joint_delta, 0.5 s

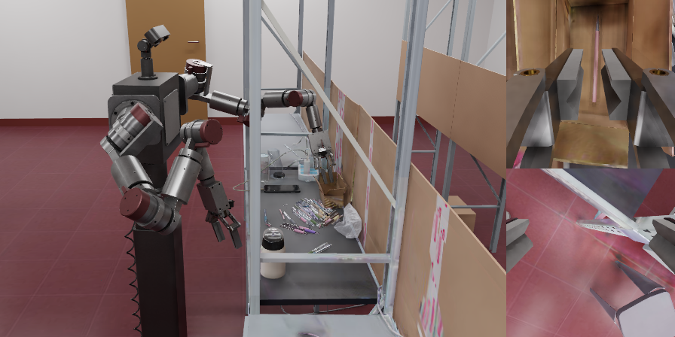R joints 135 -27 -88 -123 84 130 12, 313 -471 136, 30 -1 -95, 63 -75 21, 82. L joints 12 83 -43 -38 -57 77 45, 618 198 93, 26 -31 -91, -96 -15 -22, 14. Camera 519 -1775 855, -10 93 -34, 99 11 0

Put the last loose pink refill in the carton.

L501477493416503551452506
